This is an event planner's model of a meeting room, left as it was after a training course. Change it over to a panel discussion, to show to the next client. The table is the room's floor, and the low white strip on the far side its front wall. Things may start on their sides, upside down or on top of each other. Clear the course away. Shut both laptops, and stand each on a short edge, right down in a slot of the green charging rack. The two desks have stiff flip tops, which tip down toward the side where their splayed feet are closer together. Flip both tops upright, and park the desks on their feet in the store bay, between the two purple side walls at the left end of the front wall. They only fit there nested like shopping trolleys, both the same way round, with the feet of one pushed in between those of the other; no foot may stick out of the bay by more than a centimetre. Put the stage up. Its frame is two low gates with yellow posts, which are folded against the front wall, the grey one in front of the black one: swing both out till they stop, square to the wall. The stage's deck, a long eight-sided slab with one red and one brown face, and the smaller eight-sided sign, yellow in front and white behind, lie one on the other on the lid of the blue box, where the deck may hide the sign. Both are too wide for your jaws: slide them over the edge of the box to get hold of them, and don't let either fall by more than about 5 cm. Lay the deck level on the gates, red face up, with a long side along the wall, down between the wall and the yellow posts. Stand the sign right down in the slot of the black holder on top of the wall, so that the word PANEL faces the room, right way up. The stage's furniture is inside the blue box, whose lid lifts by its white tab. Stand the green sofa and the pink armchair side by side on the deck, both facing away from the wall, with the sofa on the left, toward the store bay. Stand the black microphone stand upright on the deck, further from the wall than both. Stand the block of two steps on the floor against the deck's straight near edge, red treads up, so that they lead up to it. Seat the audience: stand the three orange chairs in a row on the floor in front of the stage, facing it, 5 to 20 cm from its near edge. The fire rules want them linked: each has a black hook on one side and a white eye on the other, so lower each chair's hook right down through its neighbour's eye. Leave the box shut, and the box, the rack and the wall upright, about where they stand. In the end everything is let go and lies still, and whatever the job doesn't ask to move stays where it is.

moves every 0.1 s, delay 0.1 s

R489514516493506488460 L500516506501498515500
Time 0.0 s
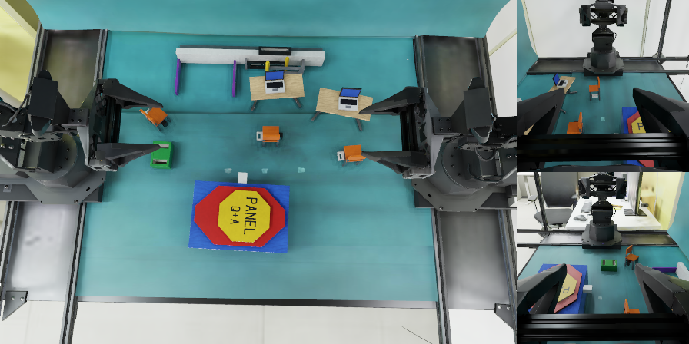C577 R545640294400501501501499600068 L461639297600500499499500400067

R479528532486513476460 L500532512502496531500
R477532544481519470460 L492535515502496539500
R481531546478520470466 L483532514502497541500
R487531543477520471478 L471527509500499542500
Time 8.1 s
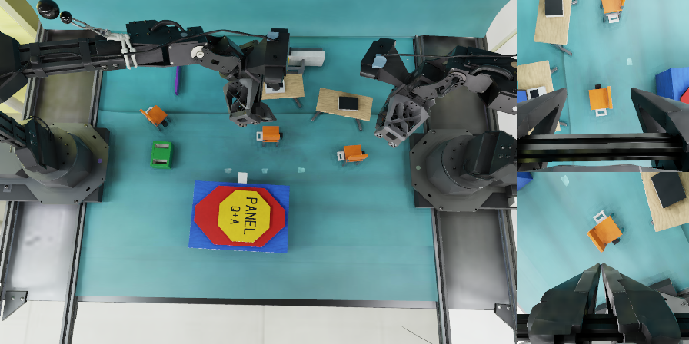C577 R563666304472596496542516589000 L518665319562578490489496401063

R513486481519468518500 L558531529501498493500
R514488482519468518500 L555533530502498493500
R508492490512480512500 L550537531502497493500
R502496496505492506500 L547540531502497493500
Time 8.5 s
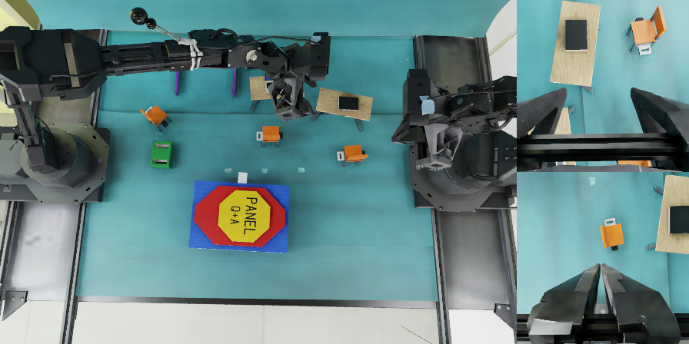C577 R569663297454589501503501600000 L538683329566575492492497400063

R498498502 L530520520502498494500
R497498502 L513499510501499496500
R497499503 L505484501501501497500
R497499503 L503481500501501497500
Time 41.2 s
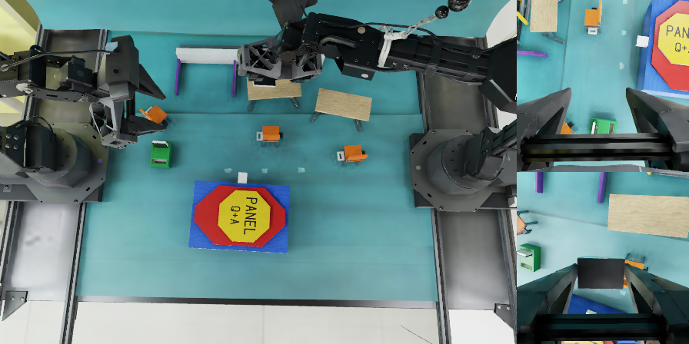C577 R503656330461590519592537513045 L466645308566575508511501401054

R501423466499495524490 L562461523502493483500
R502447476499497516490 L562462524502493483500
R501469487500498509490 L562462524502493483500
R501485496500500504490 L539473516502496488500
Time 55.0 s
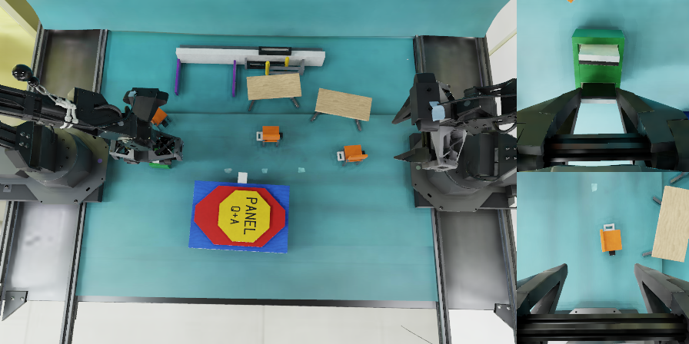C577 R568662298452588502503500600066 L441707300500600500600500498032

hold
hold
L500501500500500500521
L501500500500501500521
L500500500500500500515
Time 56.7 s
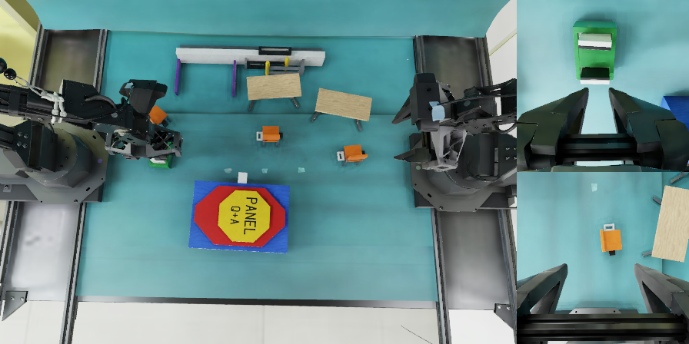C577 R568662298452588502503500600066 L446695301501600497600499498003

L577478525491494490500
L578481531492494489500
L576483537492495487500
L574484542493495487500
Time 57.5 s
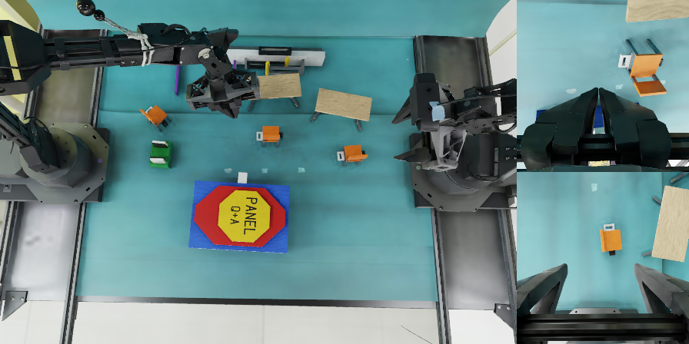C577 R568662298452588502503500600066 L494689327526595481596476511000

L554489568498495483500
L549490571499495483500
L532488550500496488500
L517486525501498492500
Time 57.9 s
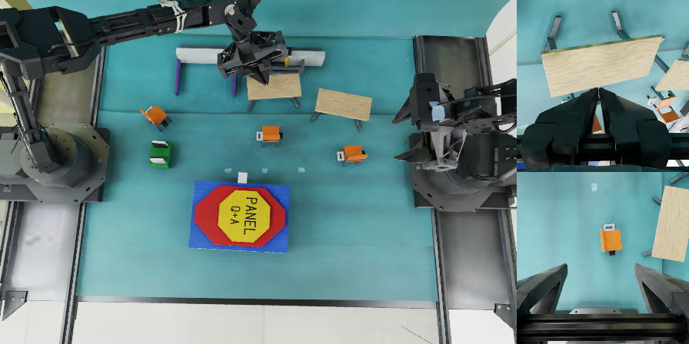C577 R568662298452588502503500600066 L509690349540589480591463518000

L509486507502500495500
L509485501502501496500
L509485501502501496500
L507486501502500496500
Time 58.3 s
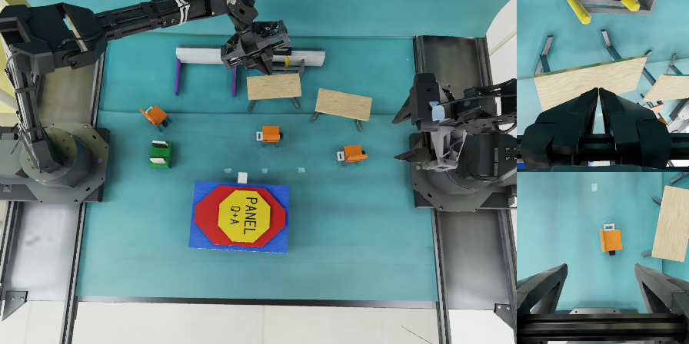C577 R568662298452588502503500600066 L510689350542589480591462518000

L505488501501500497500
L504491500
L502491501
L501493501
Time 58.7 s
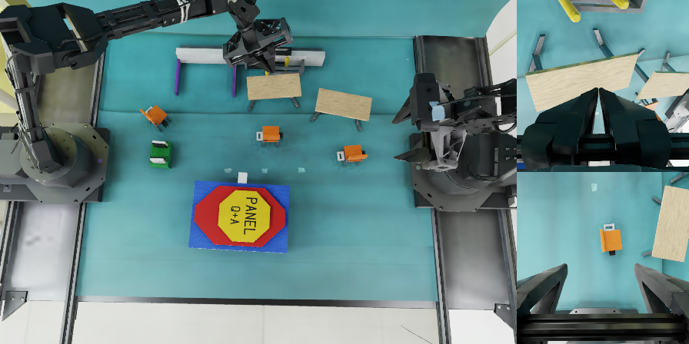C577 R568662298452588502503500600066 L511688350543588480590460518000

L500494501
L500495500
L500497500
hold
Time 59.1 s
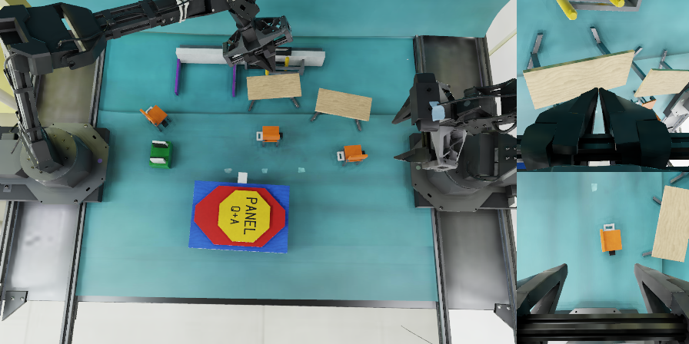C577 R568662298452588502503500600066 L511687350544588481590459518000

hold
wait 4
L501510500
L502518500
L500520500
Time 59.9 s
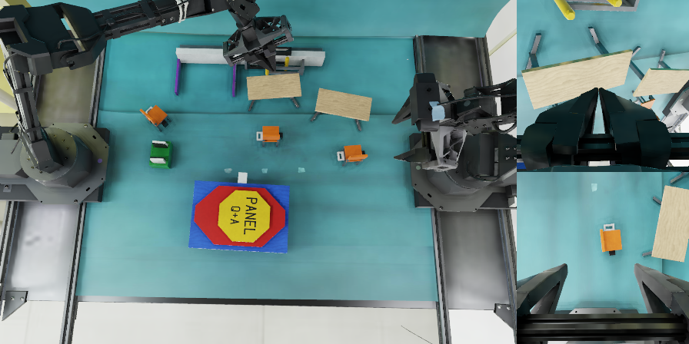C577 R568662298452588502503500600066 L512686351546587482589457517000

L498526498498499502500
L497529497498499502500
L496529497497499503500
L496527497497499503500
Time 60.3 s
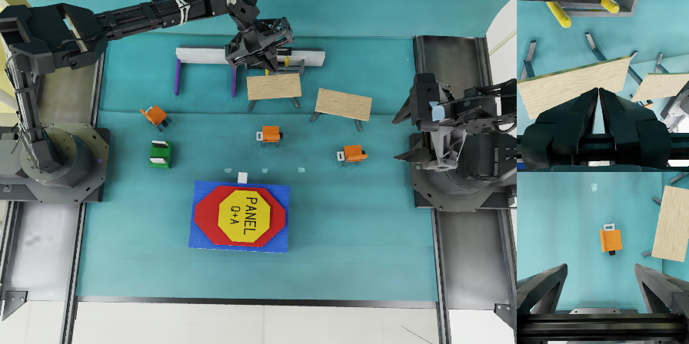C577 R568662298452588502503500600066 L513690351547586482588456518000

L496526498498500503500
L496524499498500503500
L495524500498500503500
L494524500498499503500
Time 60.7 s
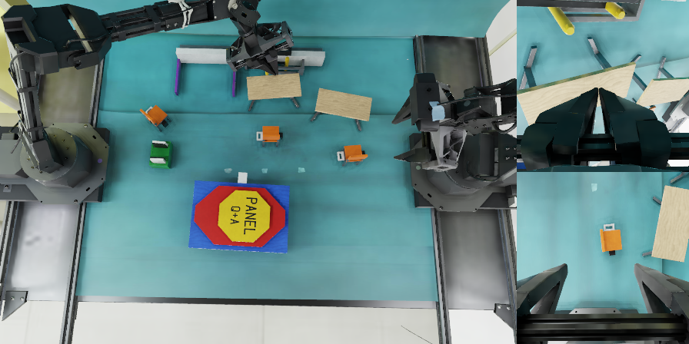C577 R568662298452588502503500600066 L513693351547586482588456517000

L494524500498499503500
L494522499498499504500
L494519500498499504500
L495517500498499503500
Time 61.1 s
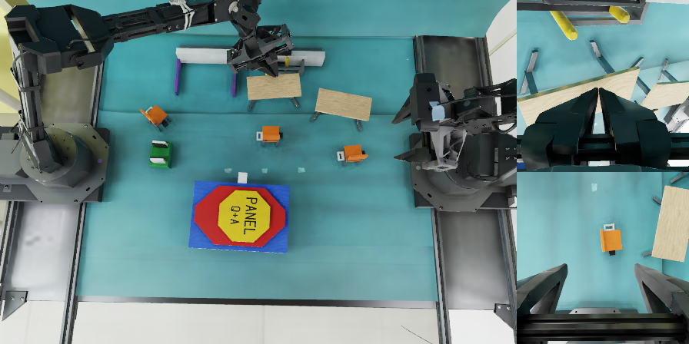C577 R568662298452588502503500600066 L513695351547586482588456517000

L495516498498500503500
L495516500498499503500
L494516500498499503500
L495512499498499503500
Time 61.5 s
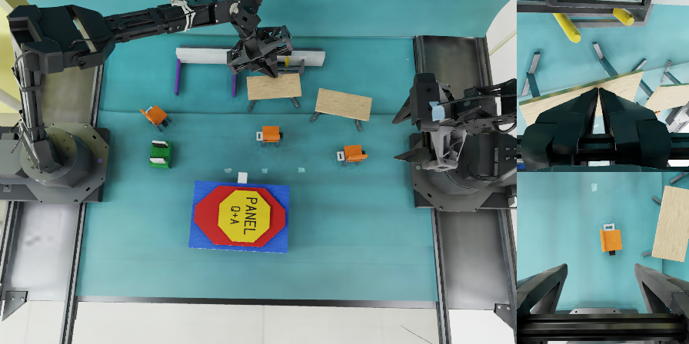C577 R568662298452588502503500600066 L513696351546587481588457518000

L496508499
L497507499
L498503500
L499502499
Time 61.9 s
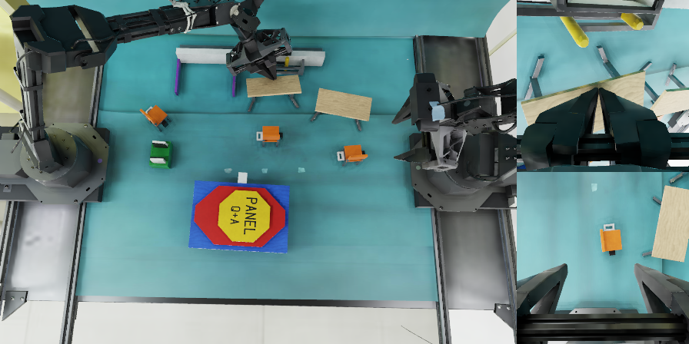C577 R568662298452588502503500600066 L512698351545587481589458519000

L498502500
hold
hold
hold
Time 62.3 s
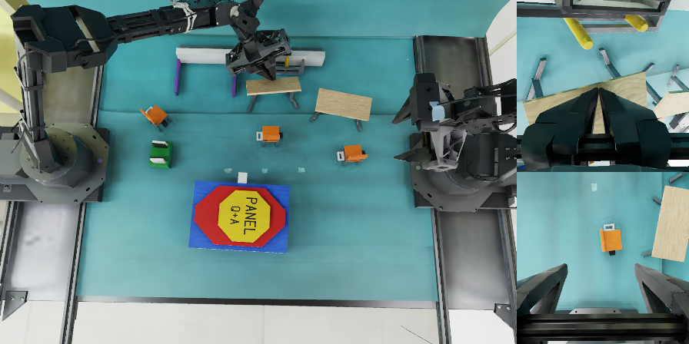C577 R568662298452588502503500600066 L511699351545587481589459519000

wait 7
L498485501
L494472502
L493466496507507502530
L494463492515514503530
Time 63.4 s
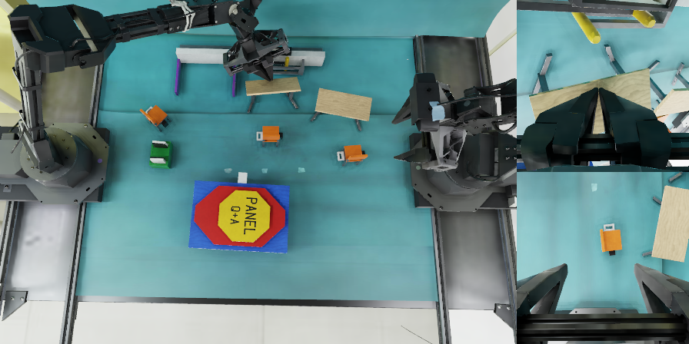C577 R568662298452588502503500600066 L509697350541589479591462518004

L494471483523522507521
L495476476527527510500
L493480477529529512500
L488484482530529513500
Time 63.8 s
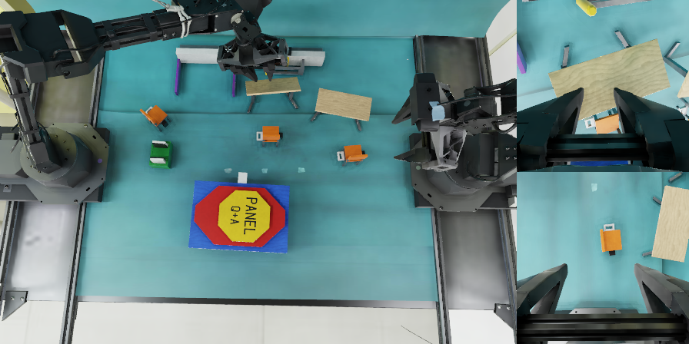C577 R568662298452588502503500600066 L505691344524597497595475481029

L485488487530529514500
L484489489530528515500
L485490491529528516500
L487490493529528516500
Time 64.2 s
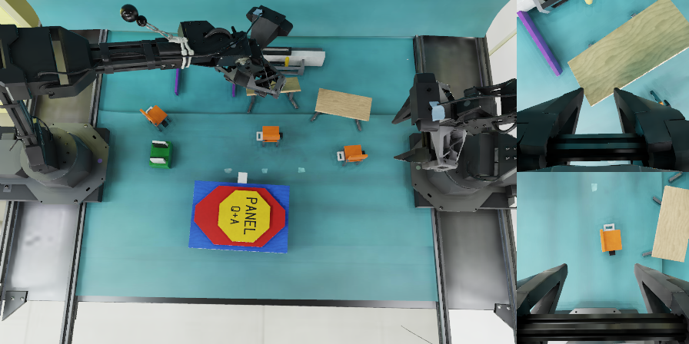C577 R568662298452588502503500600066 L498690340508596525584507447029

L490490494529528517500
L492489494530527516500
L495491493530527517500
L498492492529528517500
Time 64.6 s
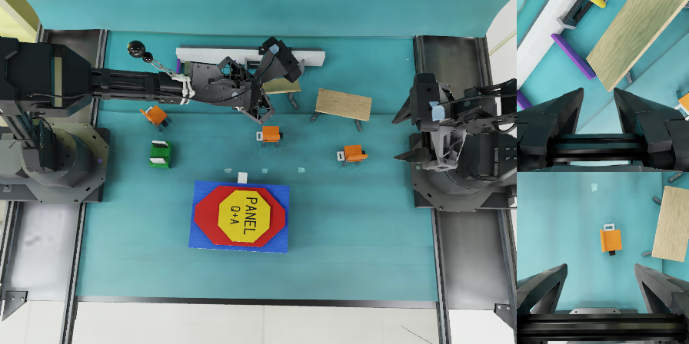C577 R568662298452588502503500600066 L495689338502586551562539432029

L502493491529528517500
L504497489529528517500
L508502485528528518500
L511505481528529518500
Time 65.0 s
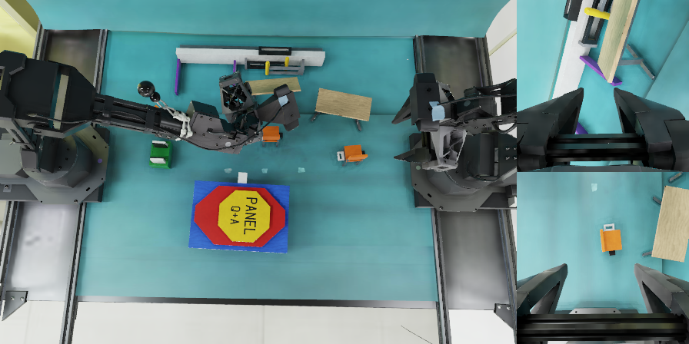C577 R568662298452588502503500600066 L495688335508565576528572436029

L508503486519519512500
L505501493509509505500
L502499500504502501500
L501499502
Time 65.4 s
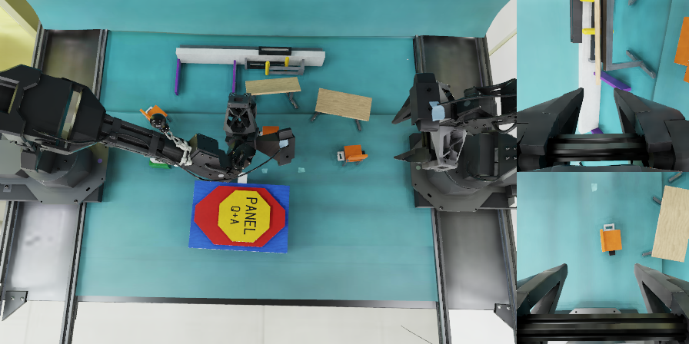C577 R568662298452588502503500600066 L497689330517551584505585448029

hold
hold
hold
hold
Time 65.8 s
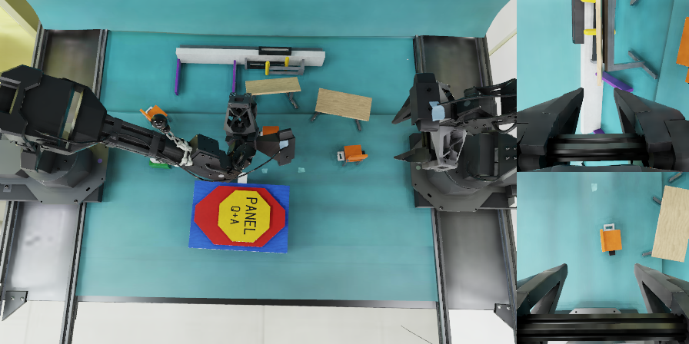C577 R568662298452588502503500600066 L497689330517550585505586449029

hold
L500507508
L501511514499500501500
L501513517
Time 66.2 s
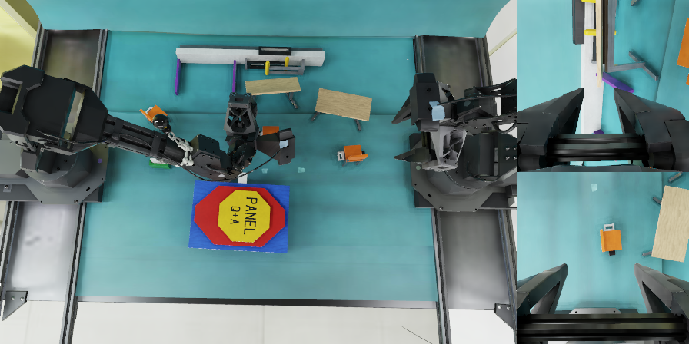C577 R568662298452588502503500600066 L498690332517550585505586449029

L501510516
L501508513
L501506508
L502504507
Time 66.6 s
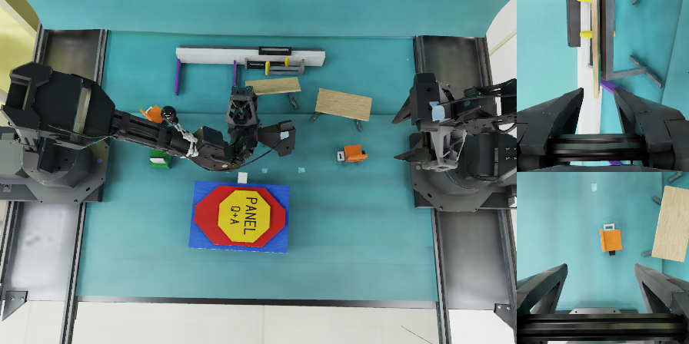C577 R568662298452588502503500600066 L498694337517550585504586448029

L503503507499501499500
L504503507
L504503508
L502501506
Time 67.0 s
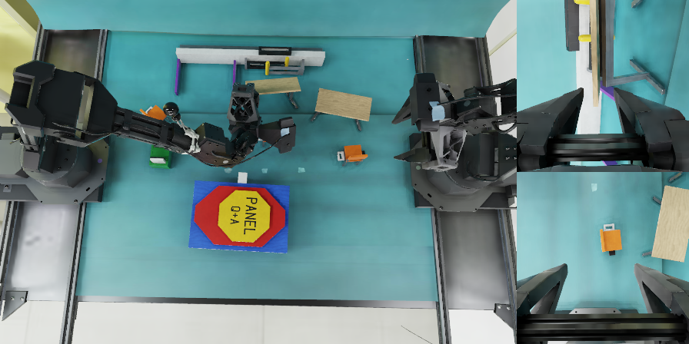C577 R568662298452588502503500600066 L499695339518551584504585448029

L501499503
L501497501
L502497500
L502497500
L501498500
L502497500
L502497500
L502497500
L502497500
L501498501
L501498500
L501497501
L501498500
L501498500
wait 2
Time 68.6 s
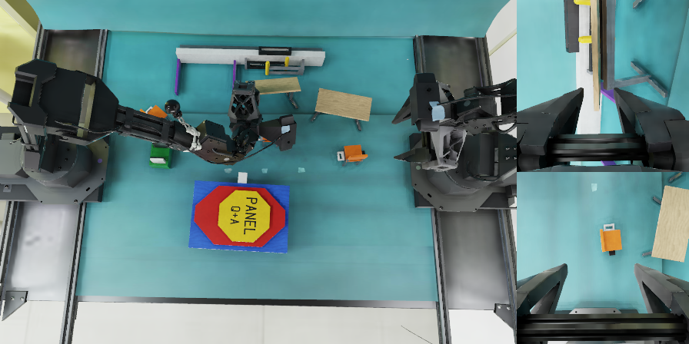C577 R568662298452588502503500600066 L499695340518551584504585448029

hold
L500499500500500499471
L500499500501500499471
L500500499500500500484
hold
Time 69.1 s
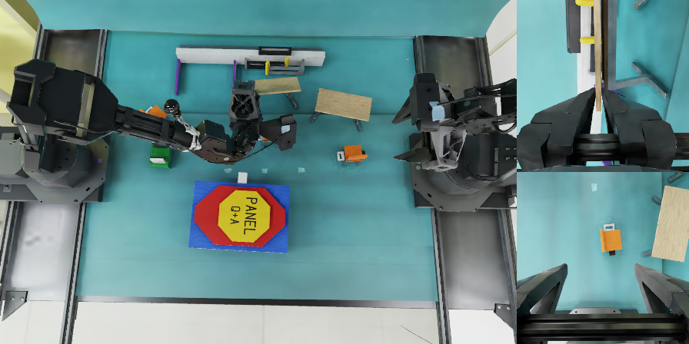C577 R568662298452588502503500600066 L499695340518551584505585448005

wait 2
L499504499
L500507499
L499509500
L499512500499500500496
L499511501491500500496
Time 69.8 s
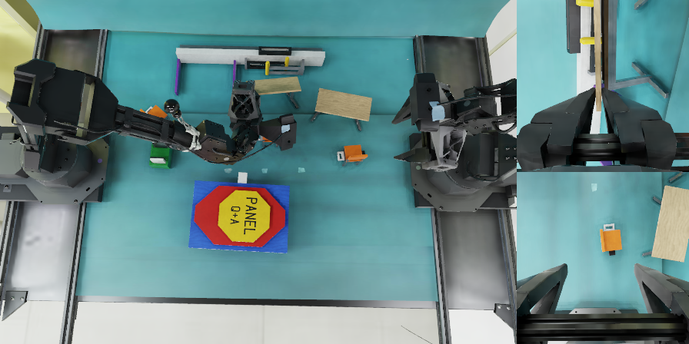C577 R568662298452588502503500600066 L500695340519551584506585447005

L497509504482500500496
L497508505475500499496
L496508506473499498496
L496508506473499498496
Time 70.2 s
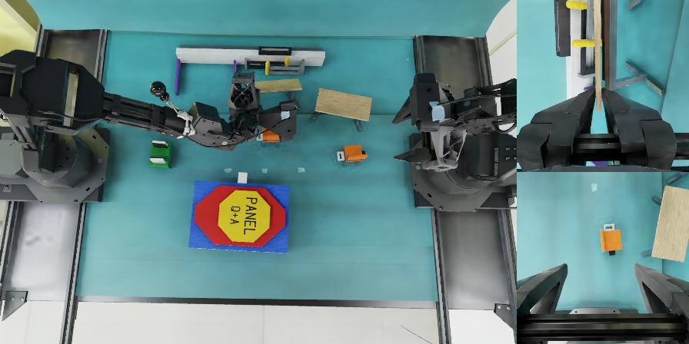C577 R568662298452588502503500600066 L500694341521568570506571429005

L497508506473498498496
L497509506473498498496
L496510507473498498496
L496511506473498498496
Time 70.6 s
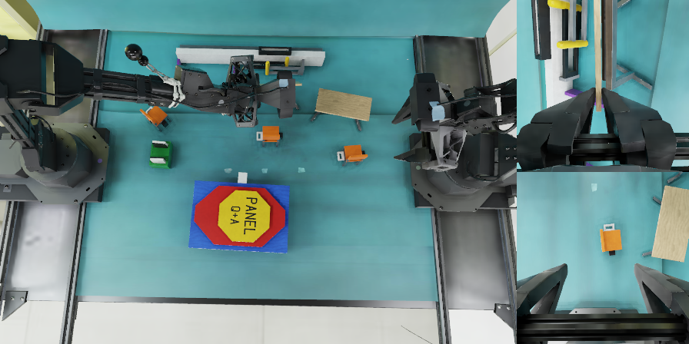C577 R568662298452588502503500600066 L500693342524586546506546411005

L497511507473497498496
L496512507472497499496
L497512506472497499496
L498512505472498499496
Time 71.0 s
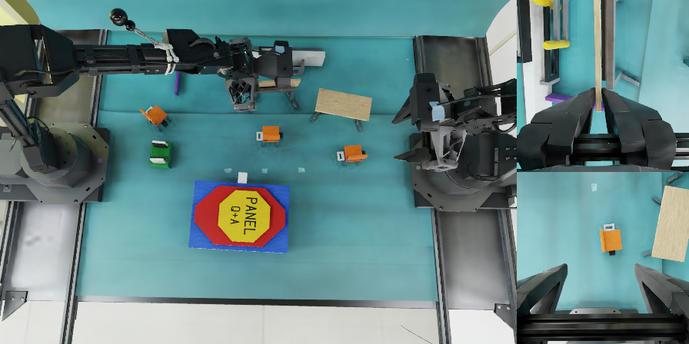C577 R568662298452588502503500600066 L499693344526595517507516402005

L498513506473498499496
L498513506473498499496
L498513506473498499496
L498509500487499500496
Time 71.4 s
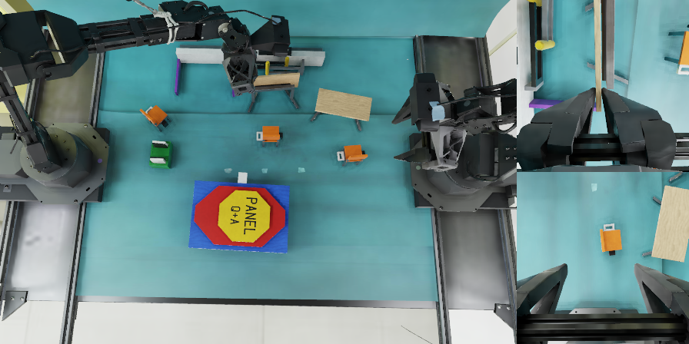C577 R568662298452588502503500600066 L499693348529595489509486401005

L499506493502500503496
L501502489512501503496
L501497490516501503496
L500498494511501502496
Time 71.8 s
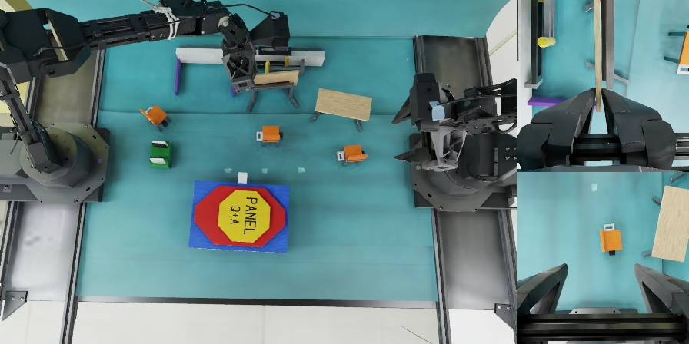C577 R568662298452588502503500600066 L498693346526597497511494401005

L501498496505502500496
hold
hold
hold
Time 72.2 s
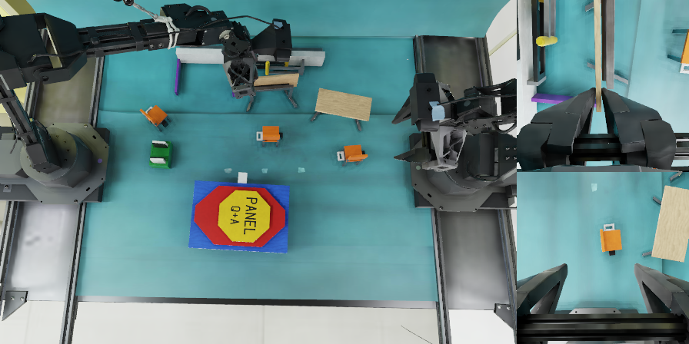C577 R568662298452588502503500600066 L498693346525597501509499400005

hold
hold
hold
hold
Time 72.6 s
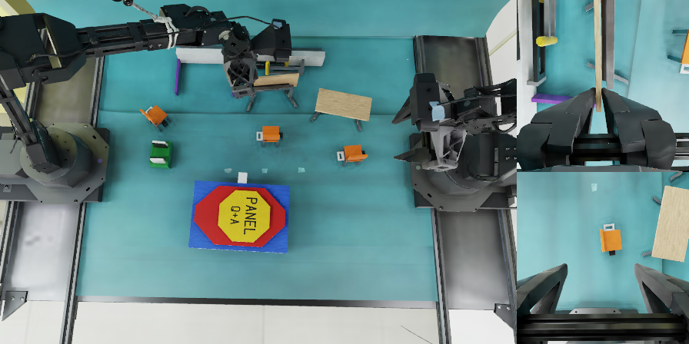C577 R568662298452588502503500600066 L498693345526597501509499400005

hold
hold
hold
L500486500
L500473499501501500496
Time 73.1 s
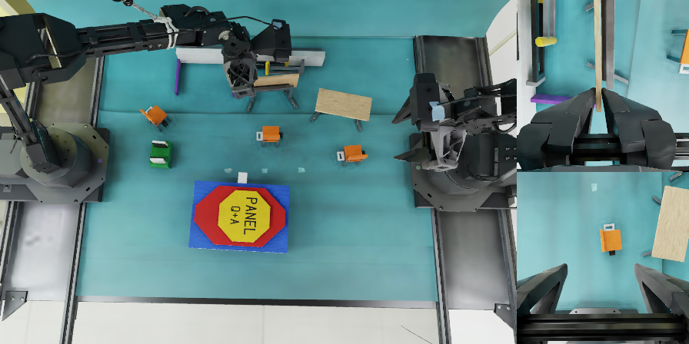C577 R568662298452588502503500600066 L498692345525597501509499400005

L499467501506513498496
L499468502510525497496
L479478503510533498496
L459486502509535501496
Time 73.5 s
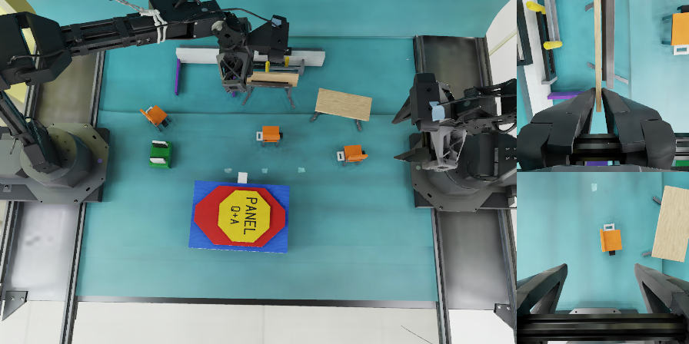C577 R568662298452588502503500600066 L496682345528596502481508402005

L439497509504525503496
L429503514500514504496
L428509524495495503496
L431513531492481502496
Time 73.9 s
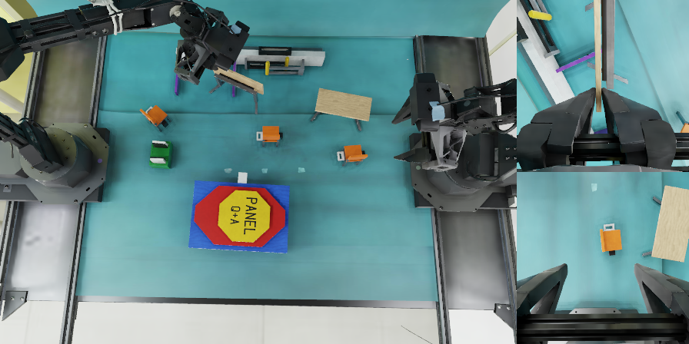C577 R568662298452588502503500600066 L473681349526597500459511409005

L442516538490469501496
L451516543489462500496
L473512527492474500496
L488510511495488501496
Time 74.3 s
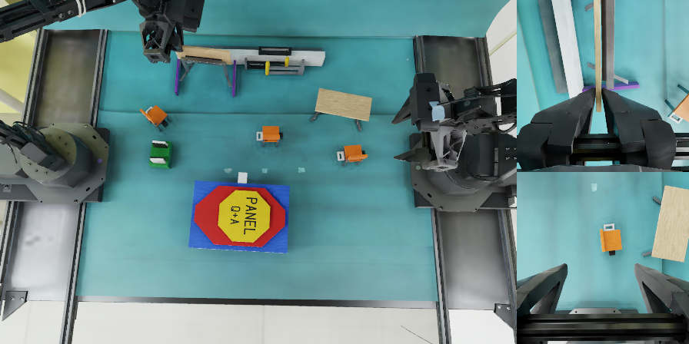C577 R568662298452588502503500600066 L455683364527596501496502400005

L499509499497497501496
L501509497497499501496
L501509497497499501496
L501508497497499502496
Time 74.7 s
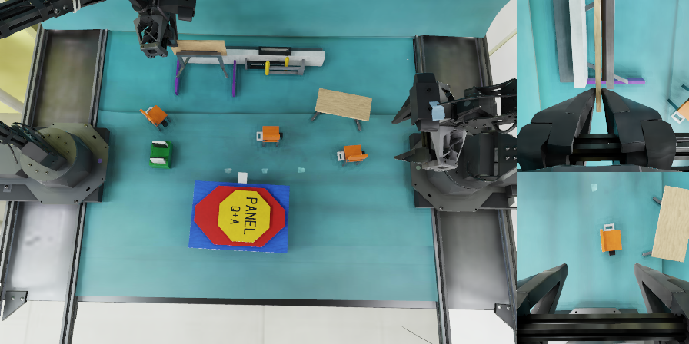C577 R568662298452588502503500600066 L455683364527596501498501400005

L501508498
L500505499
hold
hold
